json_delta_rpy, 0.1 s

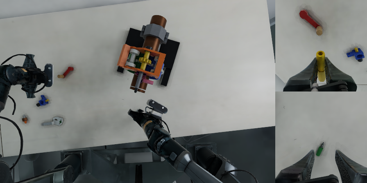R 205 -28 53, 23 19 -95, -52 -81 -29, 46. L 396 401 103, 13 18 -97, -99 10 -12, 16. Camera 296 -17 696, 2 1 -100, -5 -100 -1

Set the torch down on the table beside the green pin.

{"right": {"position": {"x": -0.1, "y": 1.0, "z": 2.4}, "rotation": {"roll": 0.8, "pitch": -1.5, "yaw": 2.0}}, "left": {"position": {"x": -2.6, "y": -4.6, "z": 8.5}, "rotation": {"roll": -1.8, "pitch": -1.7, "yaw": 1.1}, "grip": 0.00}}
